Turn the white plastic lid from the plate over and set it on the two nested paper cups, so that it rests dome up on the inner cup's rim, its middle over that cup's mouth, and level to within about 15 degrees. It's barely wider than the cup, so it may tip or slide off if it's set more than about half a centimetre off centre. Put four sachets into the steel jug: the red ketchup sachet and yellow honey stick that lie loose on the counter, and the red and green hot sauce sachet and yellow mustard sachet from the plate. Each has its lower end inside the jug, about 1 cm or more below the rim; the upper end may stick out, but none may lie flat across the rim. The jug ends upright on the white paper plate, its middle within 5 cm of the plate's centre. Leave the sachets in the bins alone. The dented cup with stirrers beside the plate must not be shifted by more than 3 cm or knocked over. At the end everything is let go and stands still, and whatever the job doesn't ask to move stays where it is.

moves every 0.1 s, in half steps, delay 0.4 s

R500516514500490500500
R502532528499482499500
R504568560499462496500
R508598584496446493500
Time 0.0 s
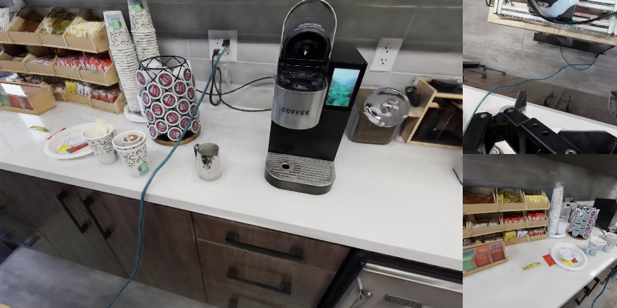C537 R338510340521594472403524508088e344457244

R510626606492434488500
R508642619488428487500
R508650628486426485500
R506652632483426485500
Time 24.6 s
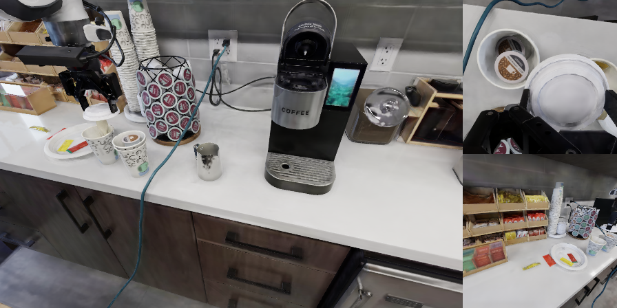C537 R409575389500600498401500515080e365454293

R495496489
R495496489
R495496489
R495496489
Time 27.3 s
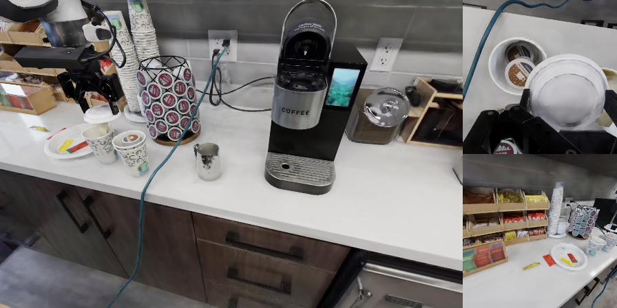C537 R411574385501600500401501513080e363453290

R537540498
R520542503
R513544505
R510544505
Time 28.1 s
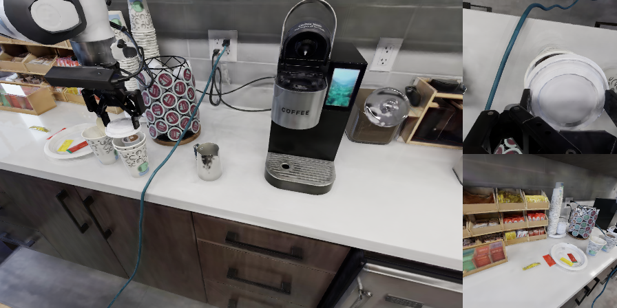C537 R423583381499600501401499514080e370455294

R507512496
R507506496
R507504496
R507504496
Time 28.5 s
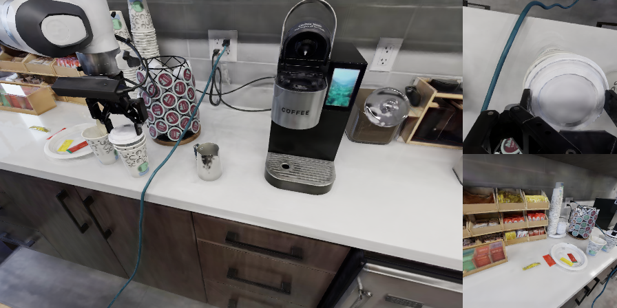C537 R423588381498600501401498513080e373457296

R503504497
hold
R499504501
hold
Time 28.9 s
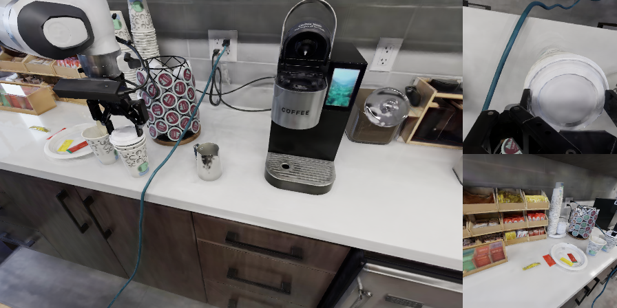C537 R424588381499600501401499513080e373457296

hold
hold
R499502501500500500514
R499502501500500500509
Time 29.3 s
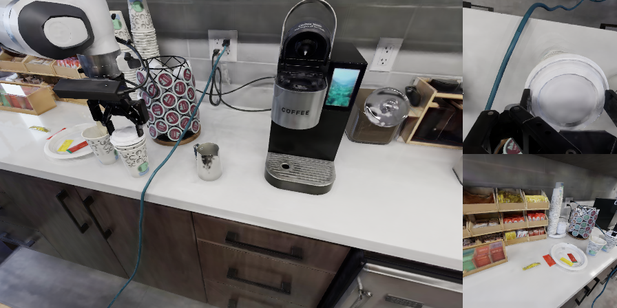C537 R424588381500600500401500513080e373457296

R499502501500500500509
hold
hold
hold
hold
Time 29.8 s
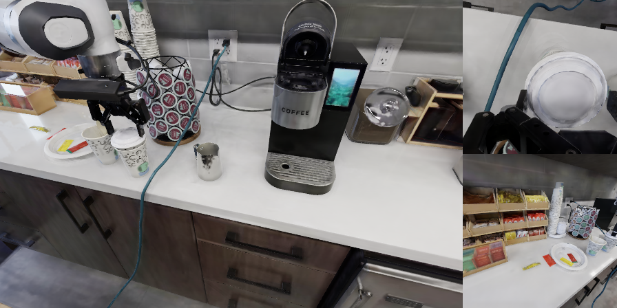C537 R424588381500600500401500513088e373457296

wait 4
R500480500
R500460500
R487432501499500501469
R472408502497500503469
R419408508494500506473
R374418515493500507483
R335432521490504510493
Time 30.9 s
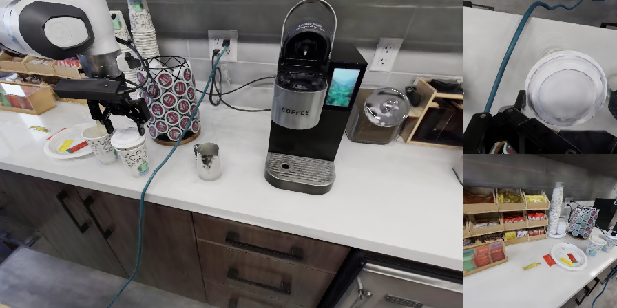C537 R424586382501600500401501513080e371456295

R317444522487506512500
R313458523480518516500
R317466525473526518500
R322478536463540522500
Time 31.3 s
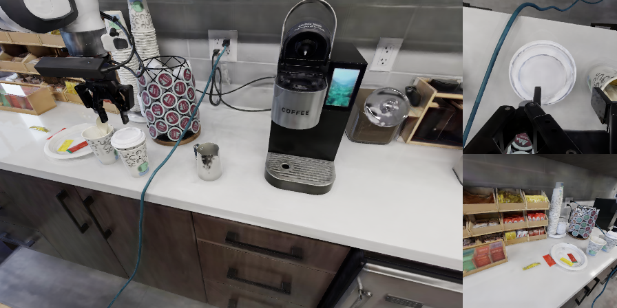C537 R412576385499600498401500513058e366454292

R323488549454548524500
R342528572450552526500
R362562593447552525500
R405606606453544523500
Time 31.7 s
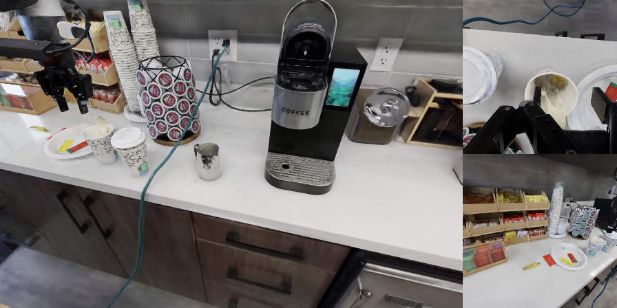C537 R380571389492598484404497527058e362455296

R440636614458534520500
R479646608467524518500
R500640602474516513500
R512614588483510511500
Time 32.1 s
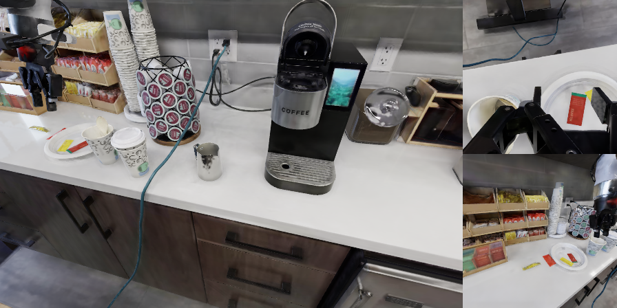C537 R361577398480593469413498549058e368463310

R514588575486506508500
R510554560490502507500
R507530548493500504500
R503506533496500504500
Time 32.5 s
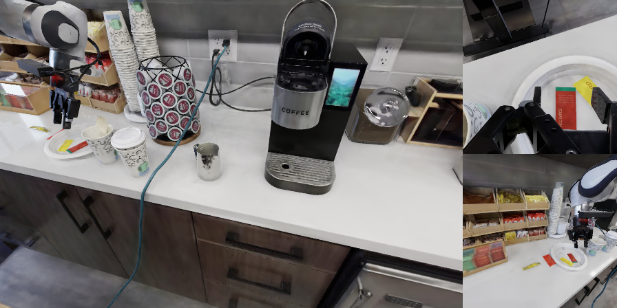C537 R359601411472587461418500558058e377481331

R501490518
R501482510
R501480504
R500480503
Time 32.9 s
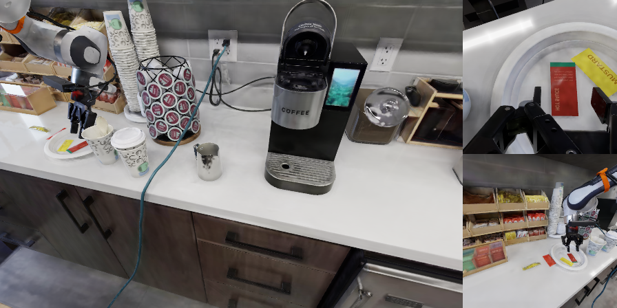C537 R361611418470586459419500559058e379494340

R500482500
R499484499
R499484499
R499484499
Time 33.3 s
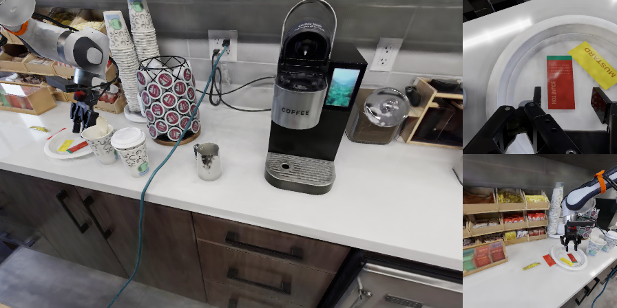C537 R361611419470586459419500559058e379496340

R499484499
R499484499
R499484499
R499488501
R497492503
R496496501
R496500501
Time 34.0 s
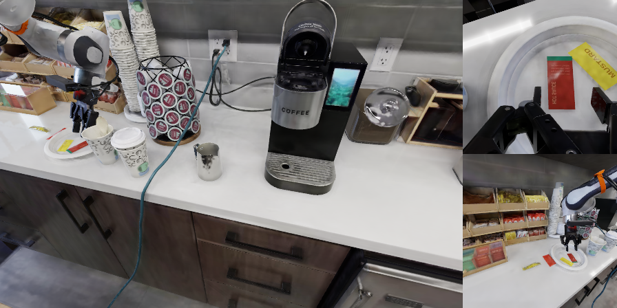C537 R362609419470585458419500559058e379496340

R496500498
hold
hold
hold
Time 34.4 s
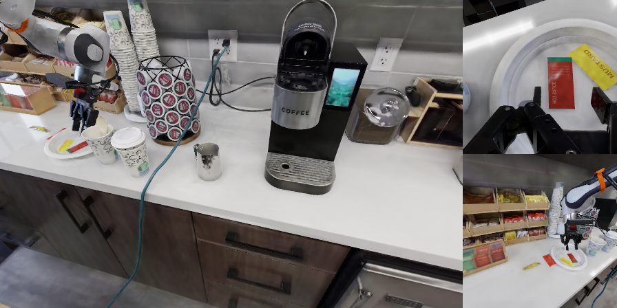C537 R361609419470585457419501559058e379497341

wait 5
R498516504500498503500
R500534506500496503500
R500546506
R501554507
R503546509
R505536511503496497500
R507528513504496496500
R510524513504496496500
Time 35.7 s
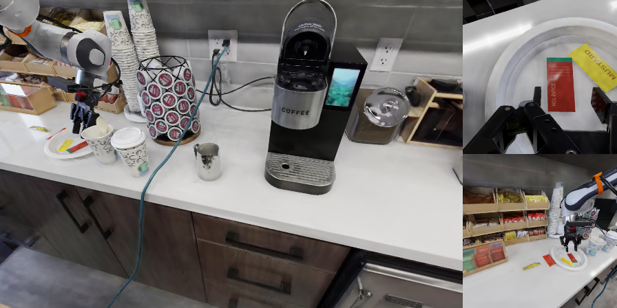C537 R361613418468584456419500558058e379499342

R510524513506496497500
R510524510506496497500
R510526510506496497500
R510526510506496494500
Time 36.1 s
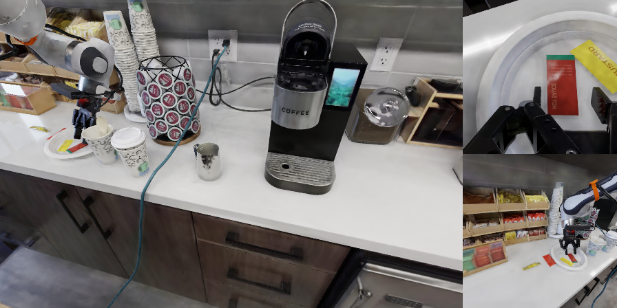C537 R360617418468583455419500558058e379502343

R510522510506496494500
R510516510506496494500
R510516510506496494460
R510516510506496494460
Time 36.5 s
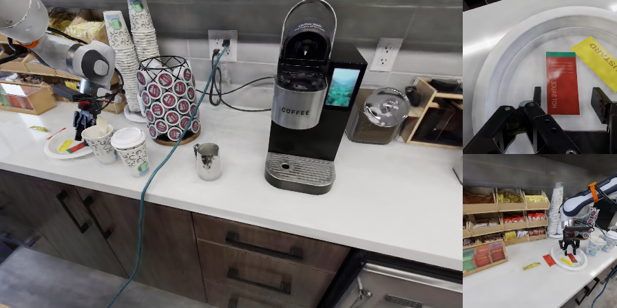C537 R360619418467583455419500558058e379503344

R511518509504496496460
R513520505504496496460
R511522500504496496466
R510522502504496496466
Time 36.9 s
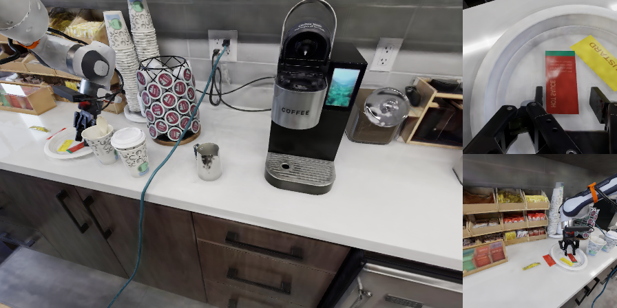C537 R360619419467583455419499558044e379504344

R510522502504496496466
R510522502504496496490
R510522502504496496490
R510522502504496496490
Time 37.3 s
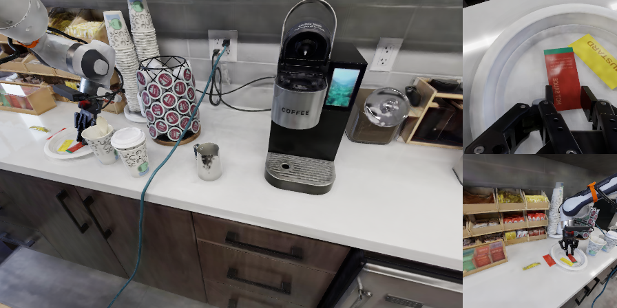C537 R360619420468584456418499558035e379503344

R510522502503496494490
R510522502503496494490
R510522502503496494490
R510522502503498494490
R510522502504498496490
R510522502504498496490
R510522502504498496490
R510522502504498496490
R510522502504498496490
R510502502504498496490
R507482502504498496490
R509440497507496496490
R510398496511494497490
R526352484524490496490
R539320466534486501490
R551306446542484501490
R558304431545484501490
R561314422548484498490
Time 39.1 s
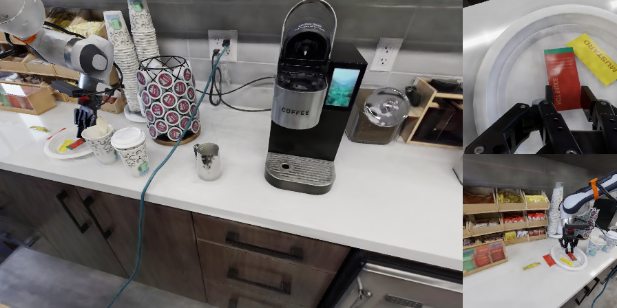C537 R362608423469587461417496555035e379494339

R560324418548484496490
R572340413554482493490
R583354410557480490490
R607382404564478486490
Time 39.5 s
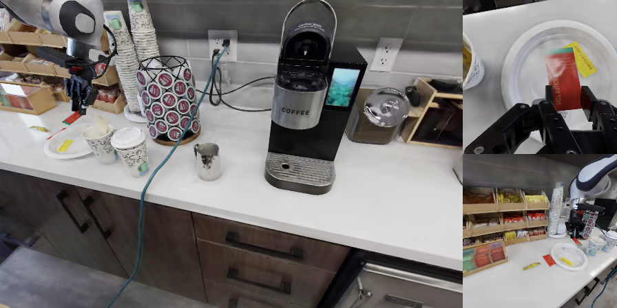C537 R370582421469592477413483547035e378477325

R627408399567478483490
R647452396570480481490
R657484395568482479490
R658522399564484478490
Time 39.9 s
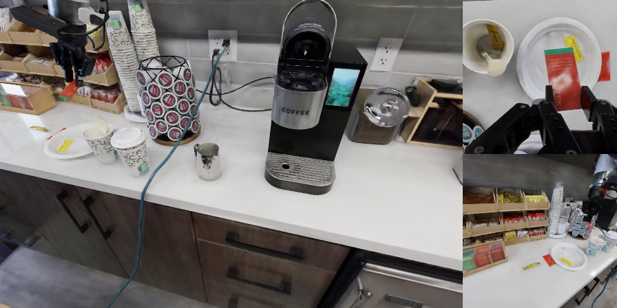C537 R382558415470595501409471531035e371460304

R655544405560486476490
R652560413554486476490
R651566421552486476490
R652566430546486476490
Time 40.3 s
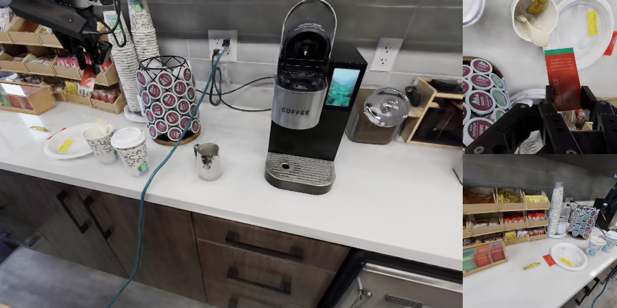C537 R406550404474591533406469510035e363453288

R654568439543486476490
R660572448537486476490
R661574455533486477490
R655568466525484479490
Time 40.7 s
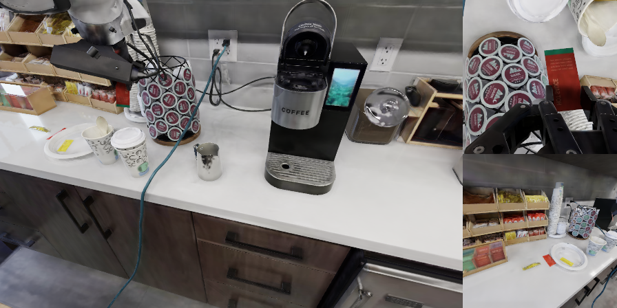C537 R433560391479578559403478494035e367453286

R648562476522484482490
R628552486516486485490
R612546493512486486490
R585534499507490490490
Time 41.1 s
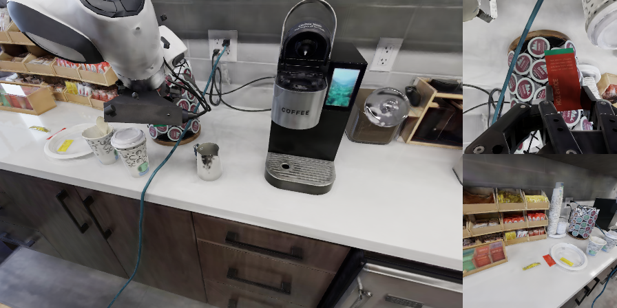C537 R456570381484570569401491486035e380458290

R562524502506492492490
R537512504504494496490
R518502505503494497490
R508498503
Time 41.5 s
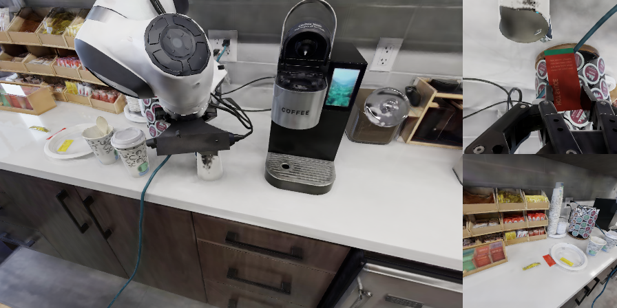C537 R471577378485568572402498481035e391463293

R503496500
R500496497
R499498496
R499498496
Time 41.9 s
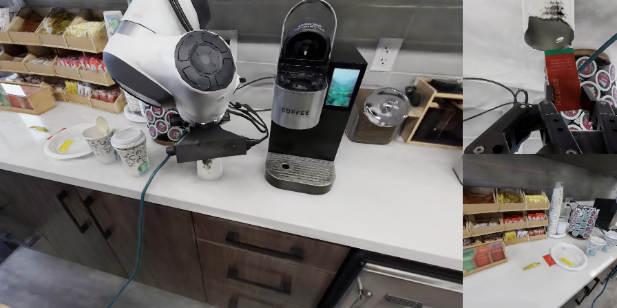C537 R475579379485567572402499480035e396466295

R499500496
R499498496
R500500494
R500500494
R500500494
R500500494
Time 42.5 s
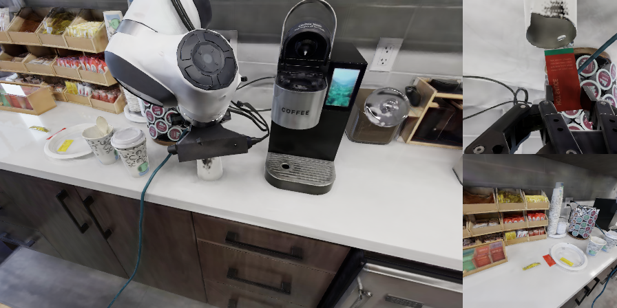C537 R475578379484567573402500479035e396466295

R500500494
R500500494
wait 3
R498500504
hold
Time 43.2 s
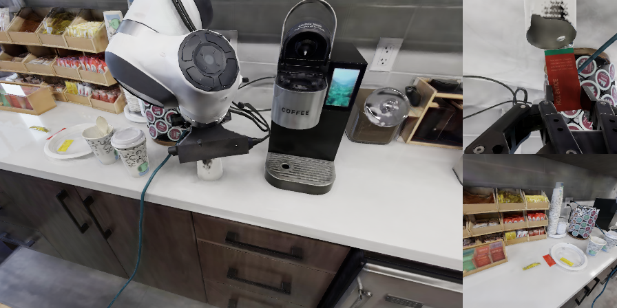C537 R476578378484567573402500479034e396466295

hold
hold
hold
hold
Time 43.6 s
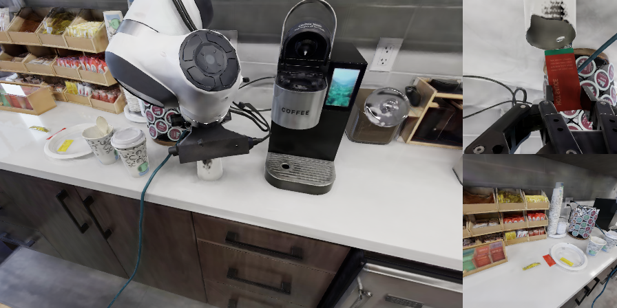C537 R475578379484567572402500478034e396466295

R510510505
R520520509
R520530509
R515540507
R511544506
R510544505
R511546500
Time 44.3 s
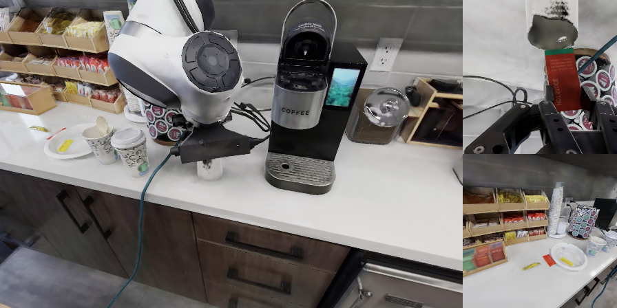C537 R477580379483567572402500478034e398467295

R514550498
R517546498503504497490
R516542499503506497490
R516526502503506497490
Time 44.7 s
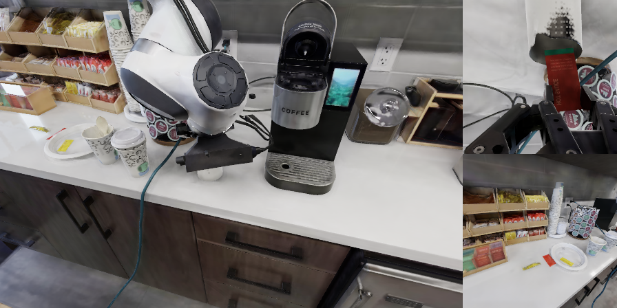C537 R477587379481567571403498476034e402471297

R513512505502506496490
R511502506502506496490
R510498507502504496490
R508498506502504496490
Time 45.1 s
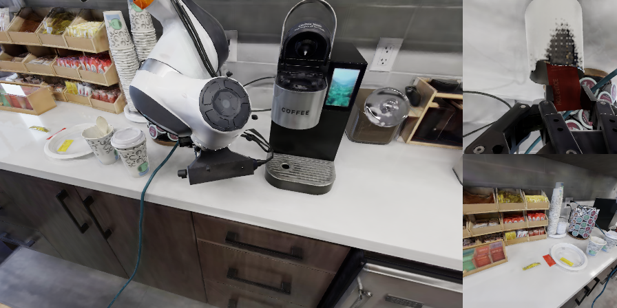C537 R478593378481567572403498476034e404473298

R508498506
R507500504
R507500504
R507500504
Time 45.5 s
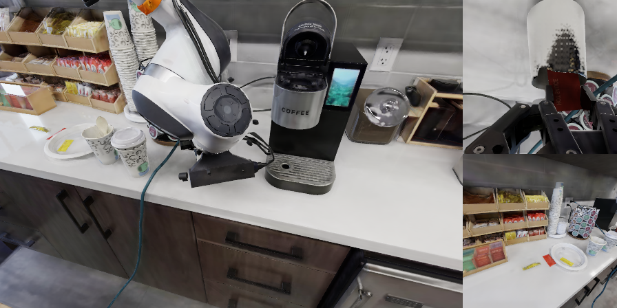C537 R478593378482567572403499476034e405474298

R506500503
R506500503
R504500504
R503500503
R503500503
R503502503
R503502503
R503502503
R503502503
R503502503
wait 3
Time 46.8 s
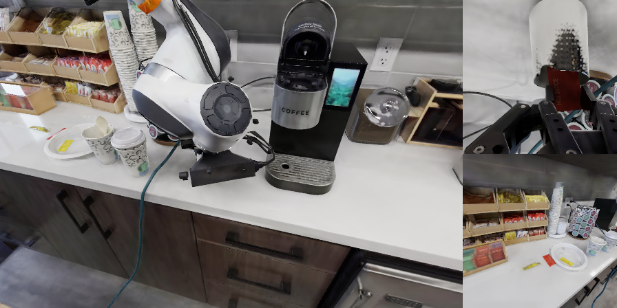C537 R479593378483567572403500477034e405474298

hold
R496500498
R496500498
R497500497
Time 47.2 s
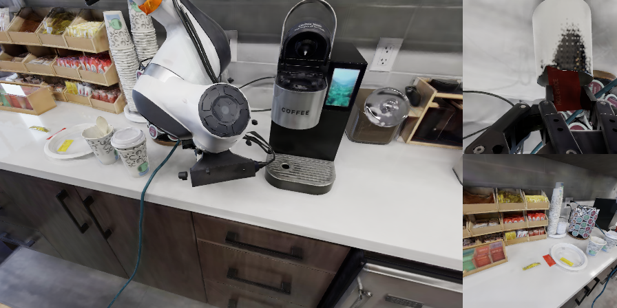C537 R479593379484567573402500478034e405474298

R497498497
R499498496
R500498497
R500496497500500500518
R500496497500500500518
R500496497500500500518
R500496497500500500510
